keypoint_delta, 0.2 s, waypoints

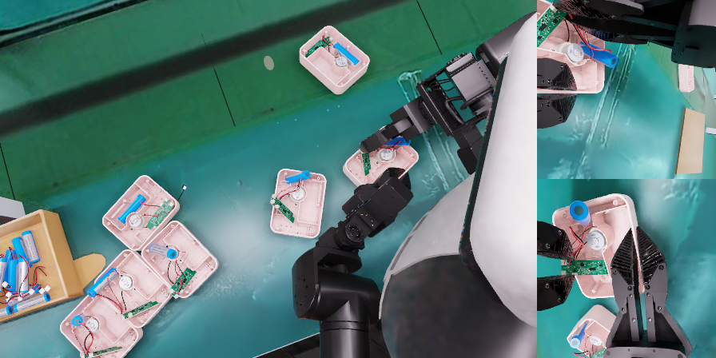R 196 883 231, -44 89 -15, -73 -45 -52, 17. L 268 908 177, 62 53 58, 68 1 -73, 2. Camera 943, 0 98 18, 100 0 0

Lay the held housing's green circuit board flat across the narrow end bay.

R483483508503500485513504486 L500501499498499504504499497
